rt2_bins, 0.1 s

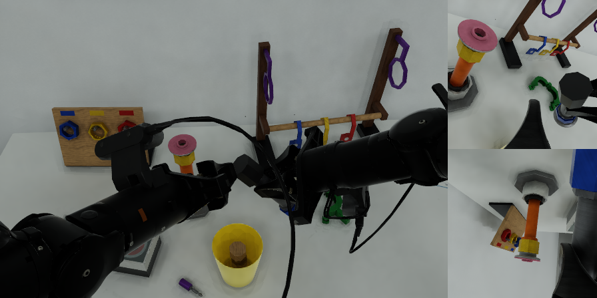R 358 -17 151, 29 72 -62, -95 27 -14, 22. L 326 66 205, 73 -50 -46, -23 -82 53, 61. Camera 10 33 579, 70 2 -71, -1 -100 -4

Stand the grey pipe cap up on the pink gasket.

0 128 128 128 128 128 128 255 126 125 125 120 125 127 97
